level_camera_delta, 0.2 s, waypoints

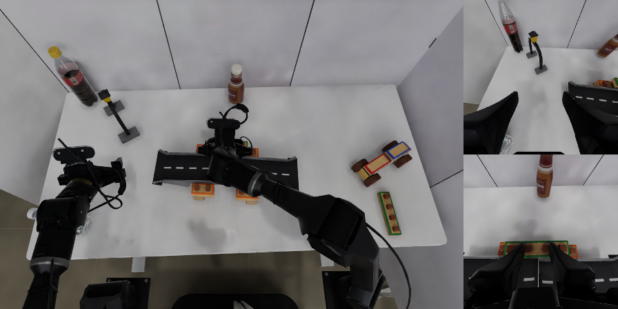R -16 741 387, 1 76 65, 100 0 -3, 45. L -326 665 291, -8 67 74, 99 1 11, 79. Camera 852, 0 90 43, 100 0 0

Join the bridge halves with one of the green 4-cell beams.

R501502503500501500488 L505514495498500499501
